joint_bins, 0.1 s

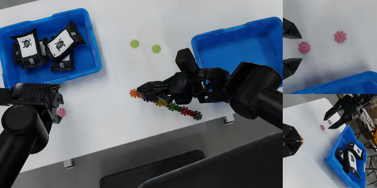R joints -8 -35 44 -90 -36 18 27, 353 -8 115, 27 80 -53, 77 -51 -39, 2. L joints -20 39 -48 -85 133 -15 69, 378 268 48, 1 0 -100, 95 -32 1, 43. Camera 149 49 1008, 21 -6 -97, -26 -97 0

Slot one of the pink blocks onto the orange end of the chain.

127 129 127 131 126 129 131 0 127 127 128 132 128 130 126 107
